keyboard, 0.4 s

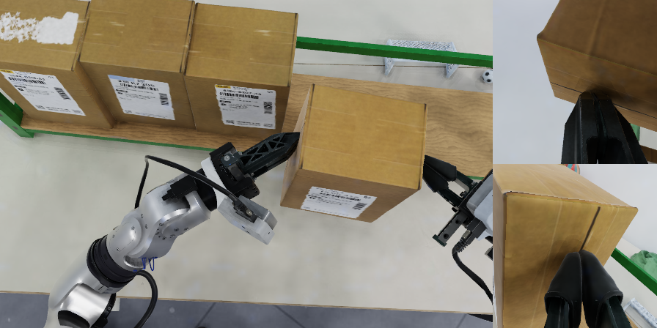R 198 580 179, -74 6 67, 63 -27 73, 0. L 53 572 202, 87 -17 47, 25 96 -11, 0. Camera 827, 0 96 29, 100 0 0

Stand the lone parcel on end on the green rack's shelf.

R> d31 f3 w77 k1 e13 j1 L> d36 f2 w68 q16 j5
